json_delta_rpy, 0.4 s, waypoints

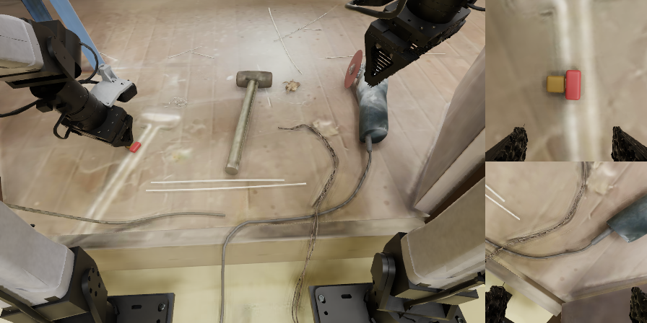R 282 -234 244, 16 12 -98, 60 -80 0, 79. L 340 248 69, 33 -7 -94, -39 -92 -6, 56. Camera -78 -10 483, 63 0 -78, -4 -100 -3

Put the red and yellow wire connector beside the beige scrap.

{"right": {"rotation": {"roll": 0.0, "pitch": -0.1, "yaw": 0.0}, "grip": 0.85}, "left": {"position": {"x": 21.5, "y": 0.1, "z": -60.0}, "rotation": {"roll": -1.5, "pitch": 6.4, "yaw": 2.0}}}
